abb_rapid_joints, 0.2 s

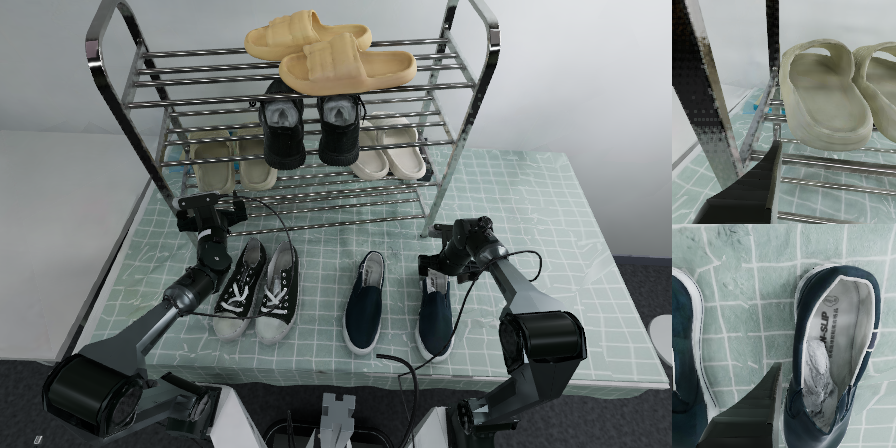R joints 8 94 -66 2 61 9, 311 -256 94, 4 0 -100, -4 -100 0, 90. L joints -15 70 -41 -73 -33 56, 388 298 256, 92 28 -26, 29 -96 0, 92. Camera -113 10 907, 57 1 -82, 5 -100 3
T_ROB_R: MoveAbsJ [8.5,94.0,-65.6,1.9,61.5,8.8], vmax, fine, tool0;
T_ROB_R: g_MoveTo 89.6;
T_ROB_L: MoveAbsJ [-15.2,70.2,-41.1,-73.4,-32.9,55.7], vmax, fine, tool0;
T_ROB_L: g_MoveTo 91.9;

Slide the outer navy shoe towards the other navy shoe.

T_ROB_R: MoveAbsJ [8.5,96.5,-62.7,1.7,55.8,8.3], vmax, fine, tool0;
T_ROB_R: g_MoveTo 89.8;
T_ROB_L: g_MoveTo 92.4;
